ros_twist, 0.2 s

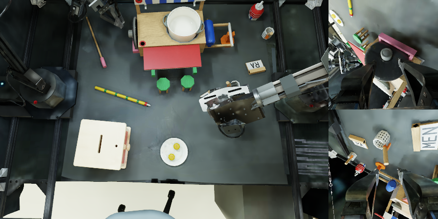R 5 -175 109, 56 -32 -76, -15 87 -47, 33. L 235 196 127, -52 -54 -66, 77 5 -64, 39. Camera -239 26 818, 22 1 -97, 2 -100 -1

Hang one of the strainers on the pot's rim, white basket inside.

right_twist: {linear: {x: 0.009, y: -0.007, z: -0.012}, angular: {x: 0.00, y: 0.00, z: 0.00}}
right_gripper: {position: 0.033}
left_twist: {linear: {x: 0.000, y: 0.000, z: 0.000}, angular: {x: 0.00, y: 0.00, z: 0.00}}
left_gripper: {position: 0.039}
